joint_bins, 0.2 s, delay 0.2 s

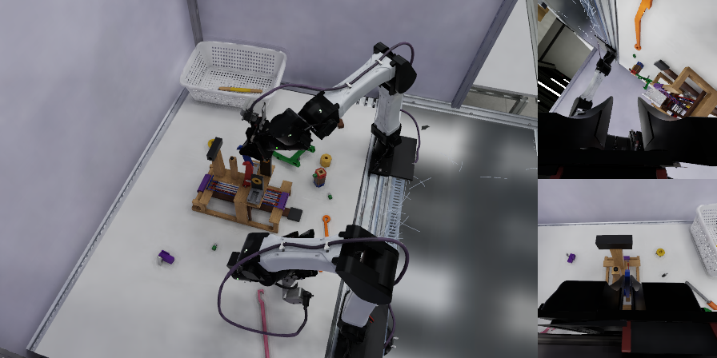R joints 51 101 87 -20 49 26, 386 -12 239, 93 -4 -37, -4 -100 1, 8. L joints -3 90 57 -86 46 -100, 177 150 147, -36 -70 -61, 81 9 -57, 43. Camera 126 621 1074, 16 -55 -82, -96 -28 -1

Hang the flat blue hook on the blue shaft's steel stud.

130 124 118 142 131 122 0 128 128 128 128 128 128 132
